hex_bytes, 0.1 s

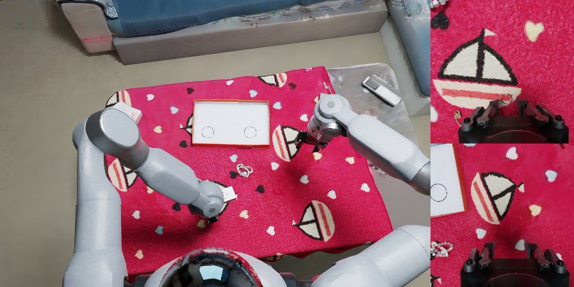R 286 1127 386, 0 100 0, 98 0 -19, 49. L -40 1279 193, 1 100 0, 36 0 -93, 29. Camera 1292, -2 94 34, 100 2 0

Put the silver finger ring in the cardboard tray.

8008008008008008008308018048057FC7FB801CAB
